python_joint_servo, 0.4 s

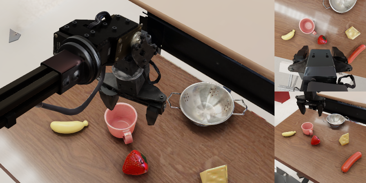R joints 5 -6 24 1 67 -10, 272 26 169, 11 2 -99, 25 -97 1, 56. Camera 27 -180 619, 48 39 -79, 63 -78 0
arm.servo_j([0.086, -0.104, 0.421, 0.016, 1.167, -0.171])
arm.gripper.move(0.056)

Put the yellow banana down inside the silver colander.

arm.servo_j([0.161, -0.102, 0.438, -0.003, 1.148, 0.080])
